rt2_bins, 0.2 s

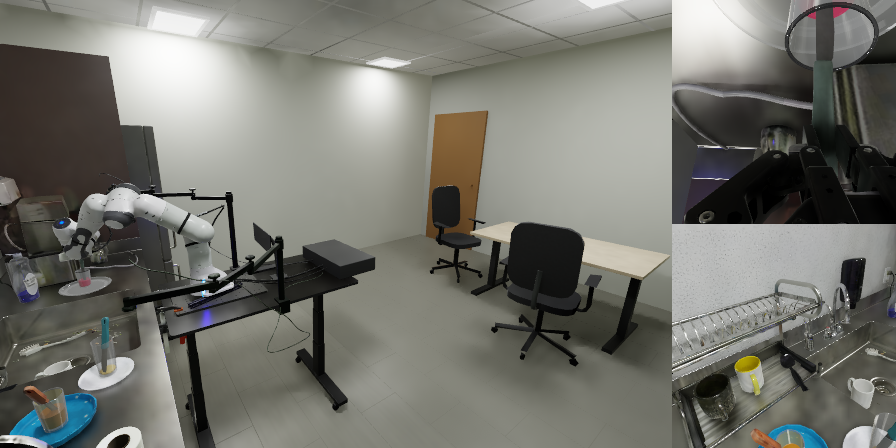R 533 -537 346, -3 -68 -73, 100 -1 -3, 19. Camera 267 1637 984, -54 -80 -26, -83 56 0

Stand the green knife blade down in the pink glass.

0 128 128 129 128 128 128 111
